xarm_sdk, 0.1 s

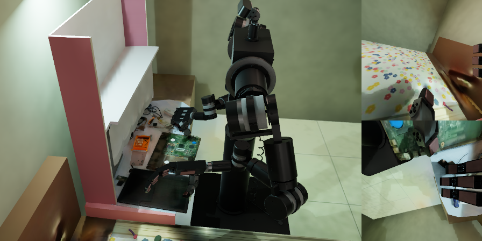R 331 -262 33, 43 22 -88, 13 -98 -18, 61, tips -26 90 164, -9 148 173, -28 176 156, -25 196 128. L 274 492 222, 54 2 -84, -54 -76 -36, 122, tips -34 -91 164, 70 -223 214, 66 -250 188, 62 -267 155. Camera 117 1550 1361, 12 -82 -56, -99 -14 0
right.set_servo_cartesian([331.3, -262.2, 33.0, -168.5, -26.4, 2.3])
right.set_gripper_position(445)
right.move_thumb(-26.2, 90.2, 163.6)
right.move_index(-8.6, 147.8, 173.4)
right.move_middle(-28.0, 176.1, 155.6)
right.move_ring(-24.8, 195.8, 128.3)
left.set_servo_cartesian([274.1, 492.4, 222.4, -156.9, -23.5, -44.9])
left.set_gripper_position(850)
left.move_thumb(-34.3, -91.0, 164.0)
left.move_index(69.8, -223.4, 214.3)
left.move_middle(65.7, -250.0, 188.5)
left.move_ring(62.4, -267.4, 155.2)

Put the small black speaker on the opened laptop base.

right.set_servo_cartesian([326.2, -261.0, 33.1, -168.5, -26.4, -3.2])
right.set_gripper_position(443)
right.move_index(-8.6, 147.6, 173.3)
right.move_middle(-27.8, 176.3, 155.7)
right.move_ring(-24.8, 195.9, 128.4)
left.move_thumb(-34.2, -91.0, 164.0)
left.move_index(69.7, -223.3, 214.3)
left.move_middle(65.2, -249.9, 188.5)
left.move_ring(61.9, -267.2, 155.2)
